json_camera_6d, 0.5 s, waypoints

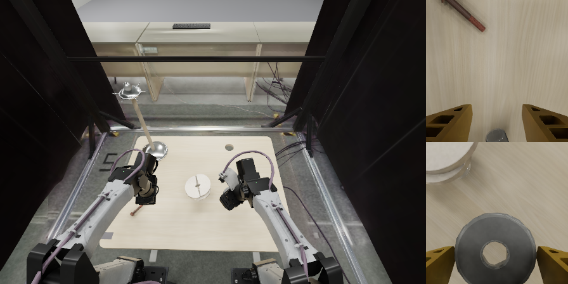R 77 208 737, -27 32 91, 76 -51 41, 70. L -251 205 744, -9 41 91, -7 -91 41, 42. Camera 830, -1 -64 -76
{"right": {"position": [0.077, 0.208, 0.737], "rotation": [-0.596, -0.796, 0.106, 0.756, -0.512, 0.408], "gripper": 0.070}, "left": {"position": [-0.251, 0.205, 0.744], "rotation": [-0.993, 0.027, -0.114, -0.071, -0.911, 0.406], "gripper": 0.042}}

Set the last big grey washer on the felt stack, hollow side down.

{"right": {"position": [-0.017, 0.174, 0.748], "rotation": [-0.757, -0.653, 0.015, 0.562, -0.639, 0.526], "gripper": 0.028}, "left": {"position": [-0.314, 0.248, 0.760], "rotation": [-0.769, 0.609, -0.195, -0.624, -0.648, 0.437], "gripper": 0.042}}
